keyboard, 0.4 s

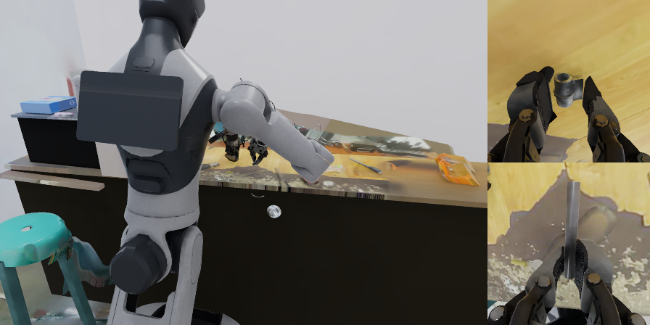R 54 496 1250, -9 90 42, 89 26 -38, 10. L -52 538 1398, 4 98 22, 56 -20 80, 27. Camera 554, 0 37 93, 100 1 0

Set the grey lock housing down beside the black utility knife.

R> x10 L> a1 r5 s1 x27
